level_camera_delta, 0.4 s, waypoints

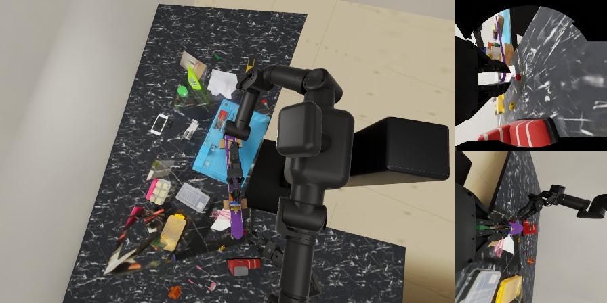R 38 1133 -17, 6 26 -96, -100 0 -7, 8. L 117 1200 -209, -66 65 38, -49 0 -87, 28. Camera 1259, 0 98 19, 100 0 0

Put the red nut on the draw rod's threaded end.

R500500500500501499492 L498510499500499501501
